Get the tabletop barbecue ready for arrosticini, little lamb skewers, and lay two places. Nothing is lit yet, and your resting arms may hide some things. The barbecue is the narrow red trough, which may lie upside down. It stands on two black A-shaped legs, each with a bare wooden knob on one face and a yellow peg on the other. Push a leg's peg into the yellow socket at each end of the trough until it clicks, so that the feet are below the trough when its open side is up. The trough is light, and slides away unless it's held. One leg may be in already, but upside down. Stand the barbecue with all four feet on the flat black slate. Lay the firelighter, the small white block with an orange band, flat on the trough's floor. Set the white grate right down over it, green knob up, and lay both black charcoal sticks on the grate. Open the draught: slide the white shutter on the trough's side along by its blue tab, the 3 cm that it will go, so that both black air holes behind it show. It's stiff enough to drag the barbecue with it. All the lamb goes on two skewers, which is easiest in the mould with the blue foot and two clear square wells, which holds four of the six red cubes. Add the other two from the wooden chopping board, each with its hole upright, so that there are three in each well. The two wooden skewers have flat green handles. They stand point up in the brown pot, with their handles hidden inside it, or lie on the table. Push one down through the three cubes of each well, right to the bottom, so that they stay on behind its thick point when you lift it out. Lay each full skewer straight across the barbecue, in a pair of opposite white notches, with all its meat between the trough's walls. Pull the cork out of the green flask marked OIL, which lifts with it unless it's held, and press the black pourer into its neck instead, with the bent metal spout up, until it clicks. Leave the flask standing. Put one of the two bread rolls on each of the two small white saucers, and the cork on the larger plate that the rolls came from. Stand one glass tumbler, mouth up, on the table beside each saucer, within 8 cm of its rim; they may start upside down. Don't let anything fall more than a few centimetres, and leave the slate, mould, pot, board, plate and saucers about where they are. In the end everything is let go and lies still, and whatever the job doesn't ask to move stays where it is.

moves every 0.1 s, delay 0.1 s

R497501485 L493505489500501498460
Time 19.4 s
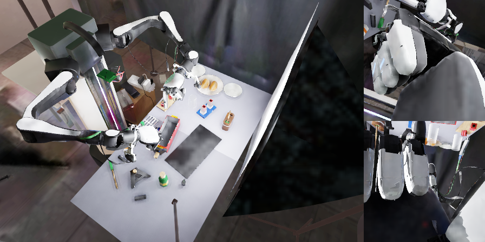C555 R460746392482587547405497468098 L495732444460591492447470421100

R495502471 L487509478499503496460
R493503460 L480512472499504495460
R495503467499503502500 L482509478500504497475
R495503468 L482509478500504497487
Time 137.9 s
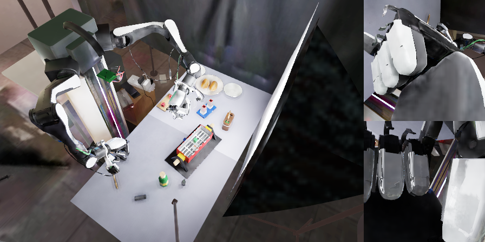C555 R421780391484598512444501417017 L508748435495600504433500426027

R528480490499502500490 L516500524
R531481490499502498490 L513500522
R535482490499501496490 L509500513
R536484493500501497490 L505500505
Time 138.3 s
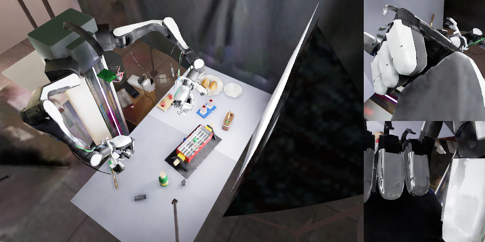C555 R428774390483598513443501418017 L513749442496600504433500426027

R540485495501501496490
R540485495501501496490
R539485496500501497490
R540485496500502497490
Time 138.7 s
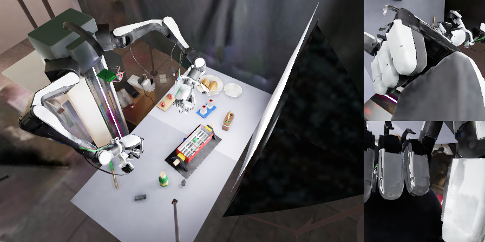C555 R442769388484598514442502419017 L515748444496600505434501425027

R540484497501502497490
R539484498
R539485498
R539484499500501497490
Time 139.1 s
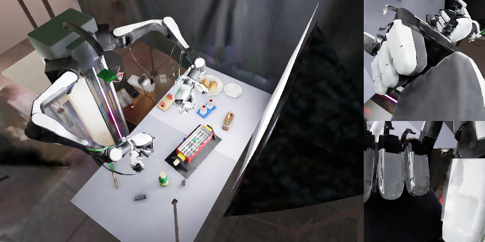C555 R455765388485598516440503420017 L515748443496600504434501425027

R538484500
R537484500501501499490
R537485501
R538485502
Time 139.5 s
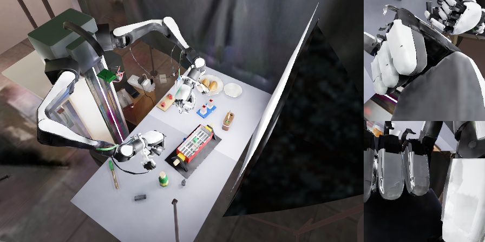C555 R471759388486598517438504422017 L515748443496600504434501425027

R536486504500500500490
R536488506
R537489507499500500490
R536490507499501501490
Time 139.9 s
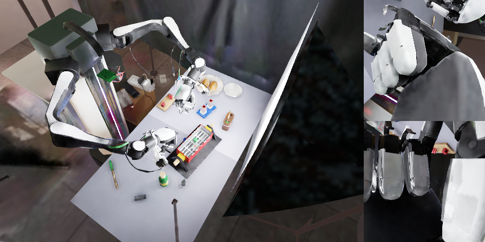C555 R485754389486598516437504423017 L515748443496600504434501425027

R537492509
R538495510500501501490
R535498510499501502490
R522499506
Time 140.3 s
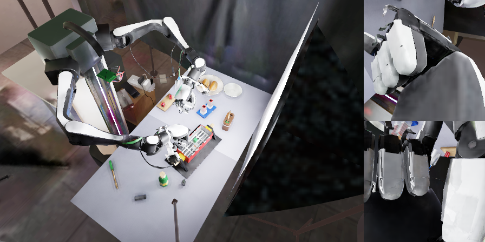C555 R497752392485598516435503424017 L515748443496600504434501425027

R518500506500500501490
R516502504500501502490
R516503501
R514502502499501502490
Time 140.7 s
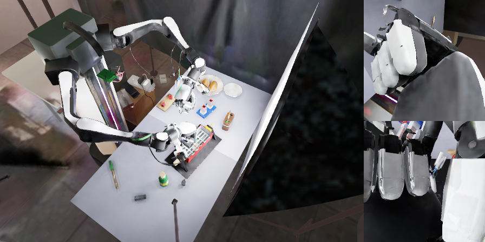C555 R507752395484597516434501425017 L515748443496600504434501425027

R510501501
R504504500
R500507498
R498509495
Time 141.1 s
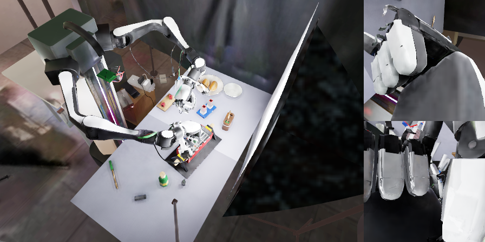C555 R511752397483597515434500425017 L515748443496600504434501425027

R497510495
R496511494
R496509495
R497505495
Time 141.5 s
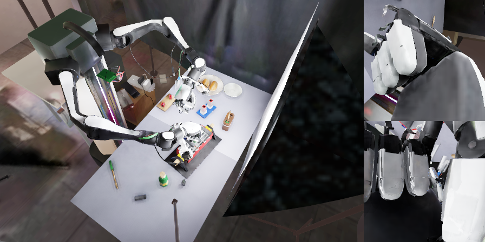C555 R512755397484597515434500425017 L515748443496600504434501425027

R497503495
R497502495
R496501495
R496501495
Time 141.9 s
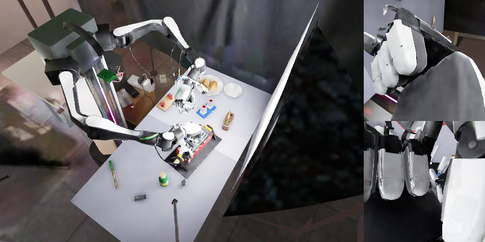C555 R512756397483597515434500425017 L515748443496600504434501425027

R496501495
R497501496
R498501497
R498501498
R499500498
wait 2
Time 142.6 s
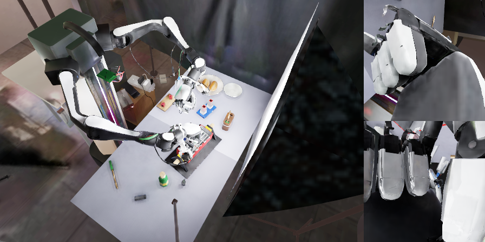C555 R512756396483597515434500425017 L515748443496600504434501425027

hold
R501508501
R501514501500499500490
R500515500
R500513503
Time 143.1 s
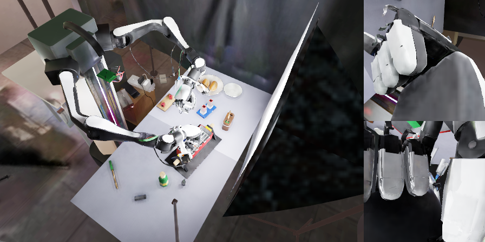C555 R511759395483597515434500425017 L515748443496600504434501425027

R502511504500498500490
R502510503
R501509502
R501507502
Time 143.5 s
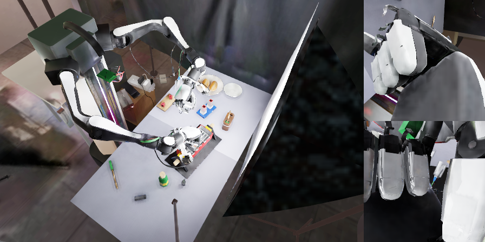C555 R512763395483598514435500424017 L515748443496600504434501425027

R501507502
R501508502
R500507502
R500504502
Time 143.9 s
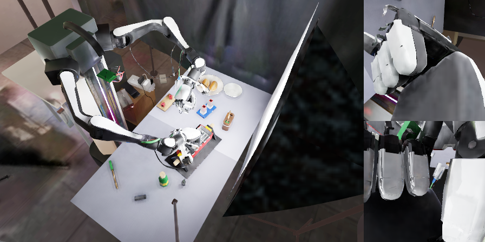C555 R512765395483597514435500424017 L515748443496600504434501425027

R501501502
R501500502
R501500502
R501500502
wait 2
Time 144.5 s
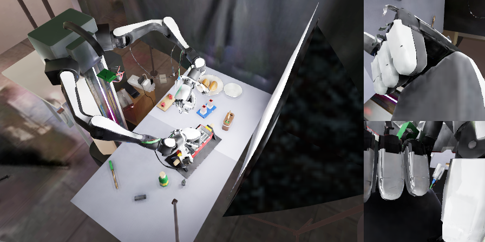C555 R512766396483597514435500424017 L515748443496600504434501425027

hold
hold
R500500500500500500514 L507504513503493500532
R500500501500500500513 L514508525506485500532
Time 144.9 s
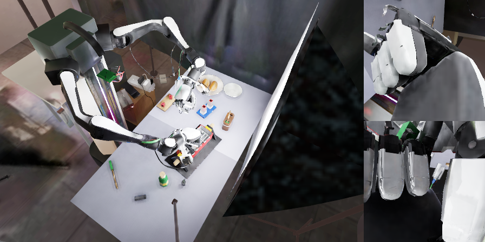C555 R512766396483597514435500424017 L515749444495600505435501424031

R500500500500500500509 L513505521505488499525
R500500500500500500506 L514505524505488499515
R500500500500500500505 L516507528506485500510
R500500500500500500505 L511505520504490499507
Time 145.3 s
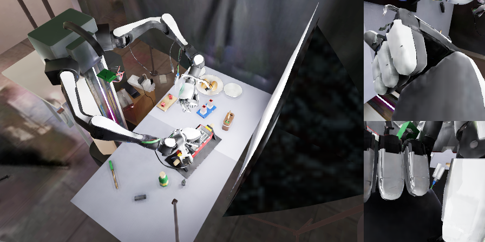C555 R512766396483597514435500424019 L520751452493599511449507414053

R499485500500500500505 L513504523504489499506
R499470499500500500505 L515506528505485500505
R501474499501499498505 L511505521504489499505
R503473496501502497505 L513505524505488498505
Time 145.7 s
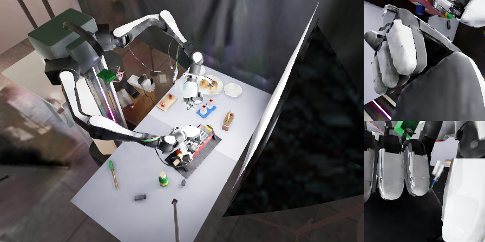C555 R512761397482597514436499423019 L525754461491598516464512408055

R500474494501505499505 L514506528506484499505
R499477492503511497500 L517507533506482499500
R500481491506517494500 L518507535506482498500
R495488486506519495500 L517507535507481498500
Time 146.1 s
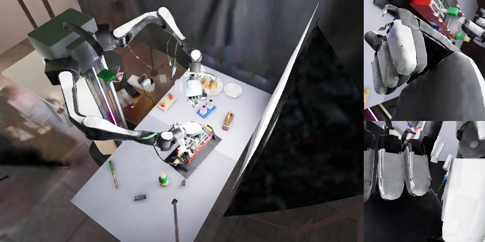C555 R513751396487597520428505430019 L530757471488597521484519403055

R491493483506519496500 L516507533507481497500
R487496479505519497500 L513507530506482497500
R484498478504520498500 L510507529505482497500
R482498477504520498500 L505508526505482496500
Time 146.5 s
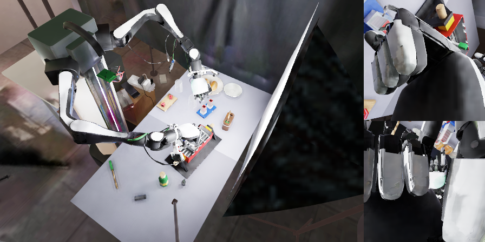C555 R511748392499595530414515452019 L536760483483595526510528405055

R480498477504520498500 L500509524505482496500
R479498476503520499500 L499507518502482495500
R478498476503521500500 L501504514500483493500
R477496477502521501500 L502501512498483493500
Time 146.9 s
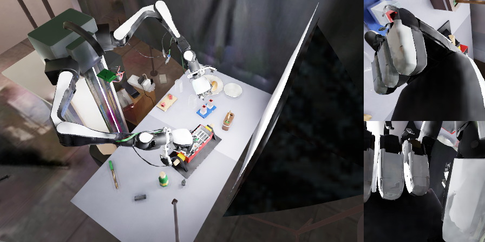C555 R505747385510593535404519478019 L536763492480595525536530412055

R476495477502521501500 L502499510498483492500
R477494477501520500500 L502498509496483492500
R476495478501520500500 L498500509494481494500
R476494480502520501500 L501499511493484493500
